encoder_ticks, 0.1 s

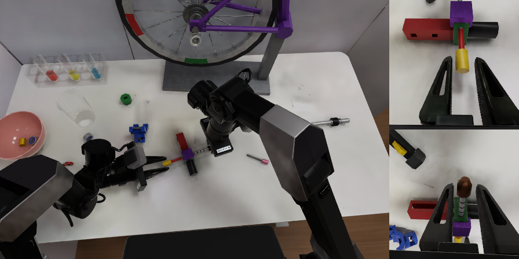R joints 37 136 -119 69 5 110, 329 -68 47, -4 11 -99, -96 -29 1, 23. L joints -24 118 -23 -64 -44 26, 289 72 41, 25 -89 -38, -96 -27 0, 27. Camera 87 -3 696, 42 -3 -91, -7 -100 0
2465,3596,693,2837,2110,3295,23,1770,3391,1790,1322,1552,2347,27

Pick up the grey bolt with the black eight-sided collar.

2452,3604,585,2949,2114,3251,23,1837,3307,1754,1525,1506,2464,35
